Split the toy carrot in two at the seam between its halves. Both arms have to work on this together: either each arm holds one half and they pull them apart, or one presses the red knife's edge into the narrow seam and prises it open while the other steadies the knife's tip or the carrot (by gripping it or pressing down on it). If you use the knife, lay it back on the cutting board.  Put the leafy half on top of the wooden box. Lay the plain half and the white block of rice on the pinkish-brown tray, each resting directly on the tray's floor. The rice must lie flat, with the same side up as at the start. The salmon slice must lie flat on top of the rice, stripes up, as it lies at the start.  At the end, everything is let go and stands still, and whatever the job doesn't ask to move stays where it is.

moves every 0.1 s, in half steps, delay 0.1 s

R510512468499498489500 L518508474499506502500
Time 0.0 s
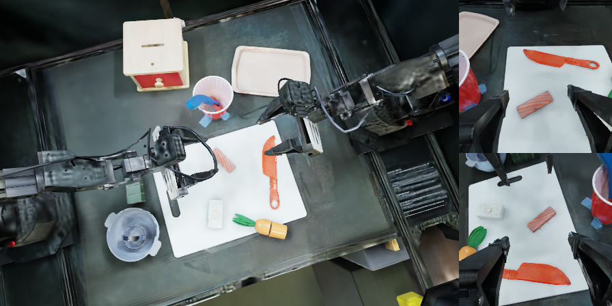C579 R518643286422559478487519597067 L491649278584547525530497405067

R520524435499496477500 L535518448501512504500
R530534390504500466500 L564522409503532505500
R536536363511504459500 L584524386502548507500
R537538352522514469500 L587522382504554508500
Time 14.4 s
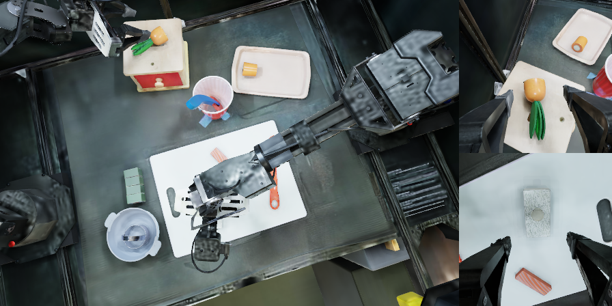C579 R492665248500599484400501506063 L452631350570557544553500415057

R498494499
R498494499
R500496500
R500496500
R500496500
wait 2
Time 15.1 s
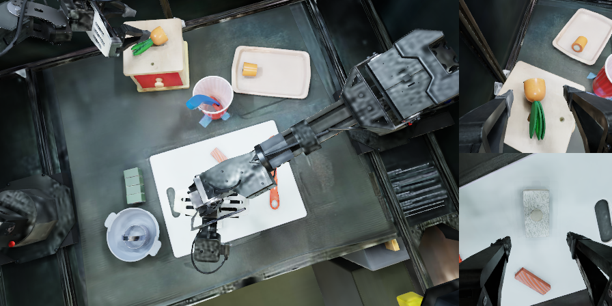C579 R491664248499599484400500506063 L452631350570557544553500415057

hold
R499532491500504500500
R496560480500508500500
R502584482501508498494
R509596486504504495494
R509574497504502495500
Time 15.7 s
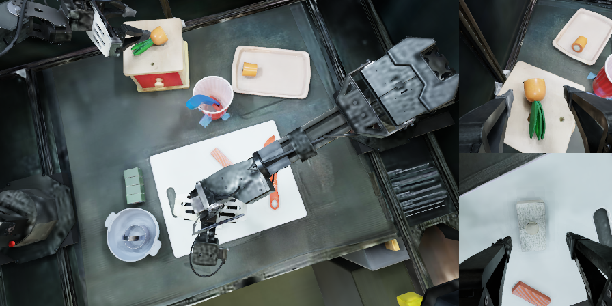C579 R490670245496598482400497509060 L452631350570557544553500415057

R510546503504502493500
R508530507504502495500
R510526507502502494500
R508524507502502494500
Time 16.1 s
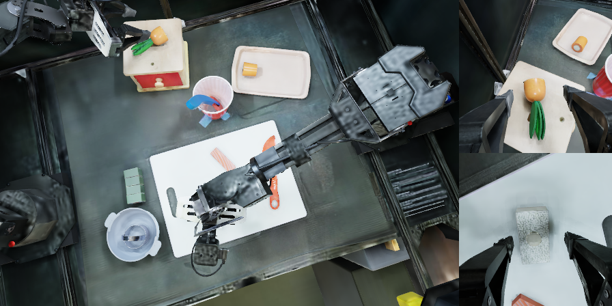C579 R490675244496598483400498509058 L452631350570557544553500415057

R508524507504502495500
R506520506504500495460
R505512506503500497460
R503506503501500498460
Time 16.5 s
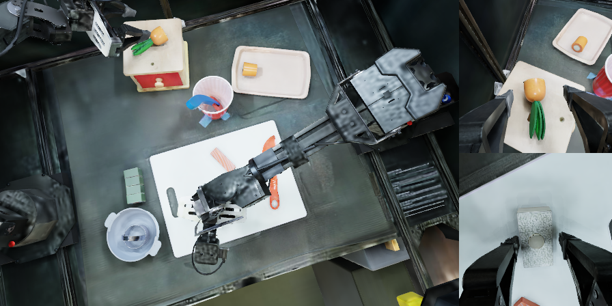C579 R491677244498599484400499510040 L452631350570557544553500415057

R501502503500500500465
R501502503500500500465
R501502503500500500465
R499486502
R499470502
R499448502
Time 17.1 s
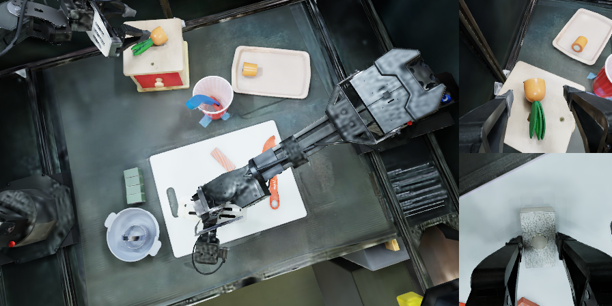C579 R491677245499599484400500509035 L452631350570557544553500415057

R496428501
R487430496498500506490
R483446493496500507490
R487466494496500507490
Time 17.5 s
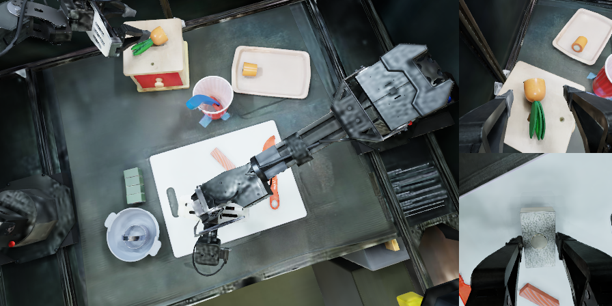C579 R493672246502599486400503509035 L452631350570557544553500415057

R487468494496502507490
R487470494496502507490
R487470494496500507490
R489476496496500505490
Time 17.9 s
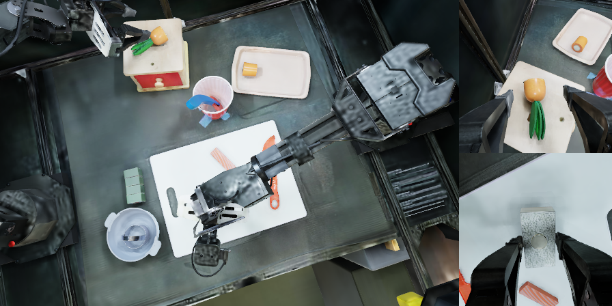C579 R492670245501599485400502510035 L452631350570557544553500415057

R492486498
R496492499
hold
hold
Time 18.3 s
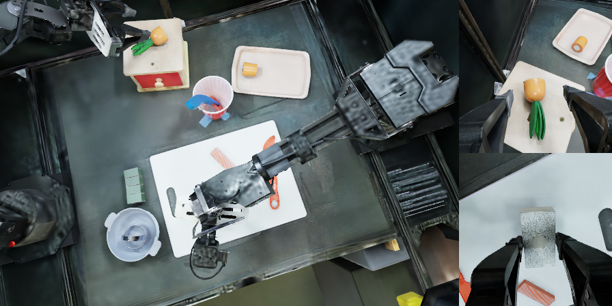C579 R491668245499599484400501510035 L452631350570557544553500415057

hold
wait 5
R520502525500504500490
R539502550500506500490
R564502583500526500490
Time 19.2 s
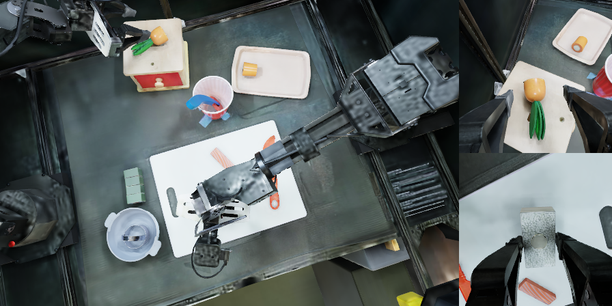C579 R493667246498599483401500510035 L452631350570557544553500415057

R583506605501542498490
R590508616501556498490
R594510617503562497490
R595514618503564497490
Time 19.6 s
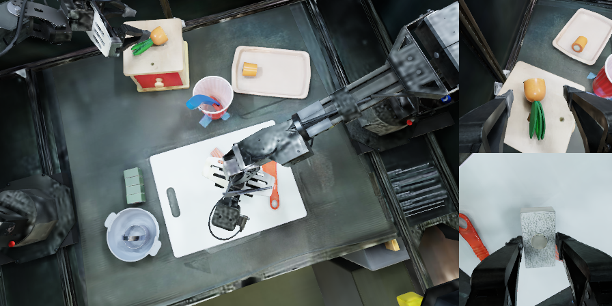C579 R506666263492598484407499536035 L452631350570557544553500415057

R595516618501564496490
R590516622502564494490
R582518626502566494490
R572520631502566494490
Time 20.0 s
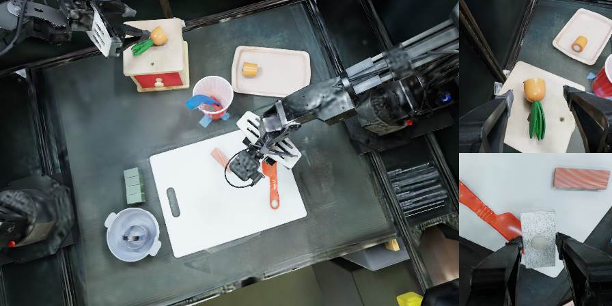C579 R520665284486598487428499570035 L452631350570557544553500415057

R565520635502566494490
R557520641502566492490
R550520641500566492490
R549522641500566492490
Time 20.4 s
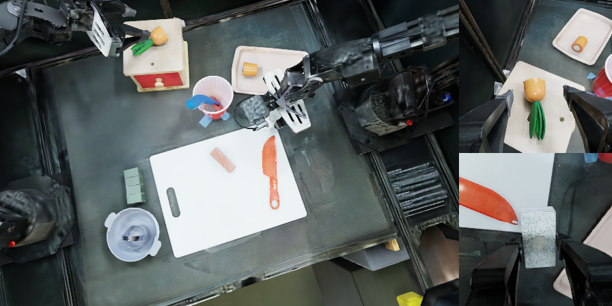C579 R529665307481598494462499593035 L452631350570557544553500415057

R547522638500566492490
R546522629500556492490
R543524618498548493490
R538536593498532493490
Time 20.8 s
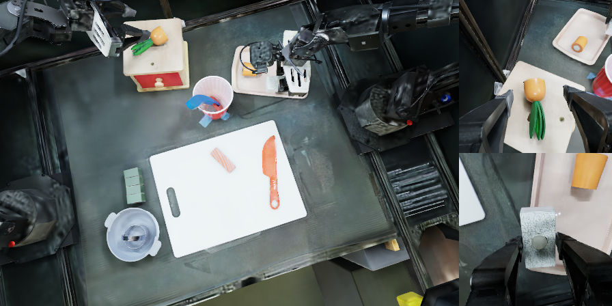C579 R535665332480598502499498600035 L452631350570557544553500415057

R531548575496520492490
R522562538496508492490
R517572514496504492490
R514568496494500492490
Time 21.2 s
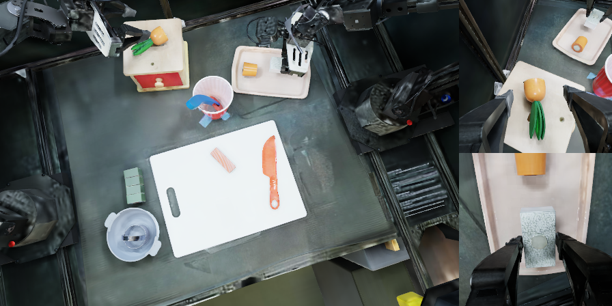C579 R538669345480598504511498599035 L452631350570557544553500415057

R515558492495500490490
R515542492495500490490
R518534491497500491490
R518528491497500491490
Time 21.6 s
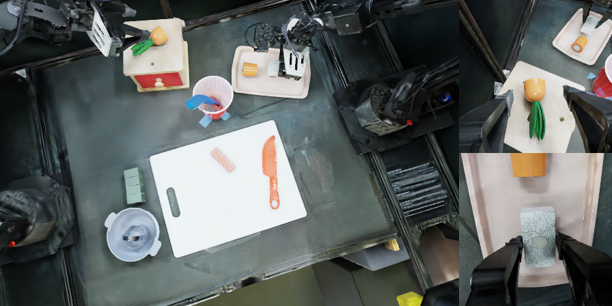C579 R537674345480598504511498599035 L452631350570557544553500415057

R518526491496500492490
R516526488494500492527
R518526489495500490527
R513518492496500492523
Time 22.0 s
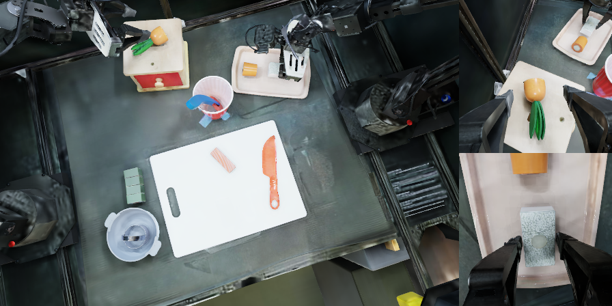C579 R538676345481598504511499599047 L452631350570557544553500415057

R508512494497500495505
R506506495
R503502497
hold
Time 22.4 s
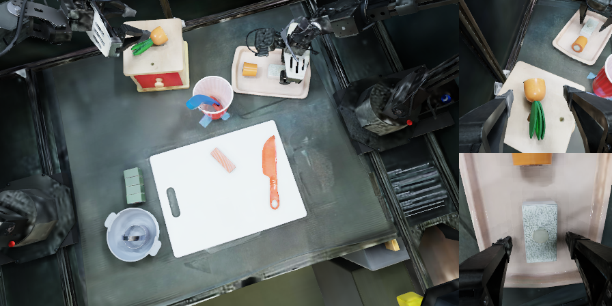C579 R540678344484599502511499599061 L452631350570557544553500415057

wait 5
R495468496
R492438491
R467424458503508505500
R442428430506518508500
